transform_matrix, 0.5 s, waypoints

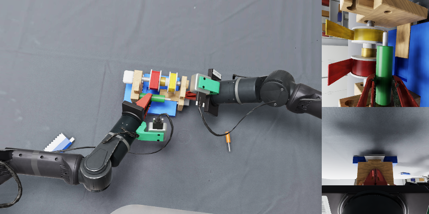R 442 -9 44, 3 81 -59, -100 4 0, 0. L 414 95 75, 80 -36 -47, -50 0 -86, 17. Camera 206 41 921, 22 2 -97, 9 -100 0
right matrix: -0.028 -0.999 0.030 0.442 -0.589 0.041 0.807 -0.009 -0.808 0.005 -0.589 0.044; gripper: 0.000
left matrix: -0.314 -0.504 0.805 0.414 -0.933 0.005 -0.361 0.095 0.178 -0.864 -0.471 0.075; gripper: 0.017

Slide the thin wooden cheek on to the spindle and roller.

right matrix: -0.026 -0.999 0.034 0.443 -0.587 0.042 0.808 -0.002 -0.809 0.001 -0.588 0.047
left matrix: -0.313 -0.505 0.804 0.414 -0.933 0.004 -0.361 0.095 0.179 -0.863 -0.472 0.075; gripper: 0.000
